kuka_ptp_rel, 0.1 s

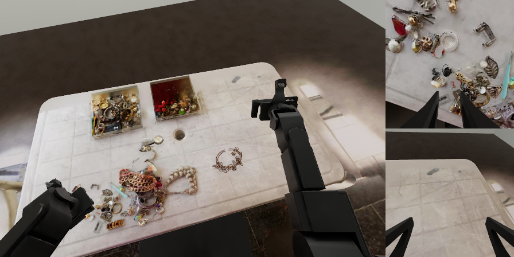R joints -6 8 0 -86 0 0 33, 616 -271 150, 86 -9 -50, -2 -99 15, 99. L joints -24 -34 -11 109 52 62 -62, 265 351 46, 0 -2 -100, 71 -70 1, 28. Torso joints 20. Base. Camera 217 27 650, 50 -2 -87, -2 -100 1

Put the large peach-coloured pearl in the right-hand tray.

L: PTP_REL {A1 -0.91, A2 -1.83, A3 0.00, A4 0.28, A5 0.06, A6 -1.28, A7 0.08}
L: GRIP(28.6)
